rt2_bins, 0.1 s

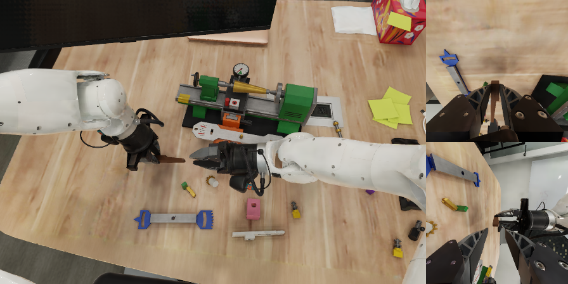R 388 65 128, -1 95 -30, -1 30 95, 33. L 386 170 100, 0 -32 -95, 100 1 0, 15. Camera 81 -15 802, 47 6 -88, 13 -99 0

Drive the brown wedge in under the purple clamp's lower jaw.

0 128 132 127 128 128 128 151 128 128 128 128 128 128 255
